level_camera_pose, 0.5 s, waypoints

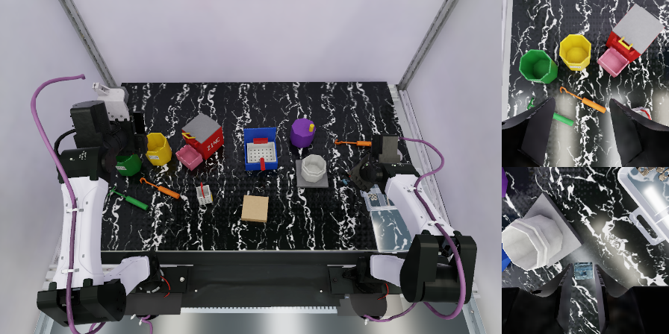R 291 855 458, -5 85 53, 69 41 -59, 19. L -313 663 477, 0 58 81, 100 0 0, 61. Camera 952, -1 86 51, 100 1 0
R573714364495585553569541441019 L422666369500558581600500500061

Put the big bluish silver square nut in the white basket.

R553707369465564569581558487000 L422666369501558581600500500062
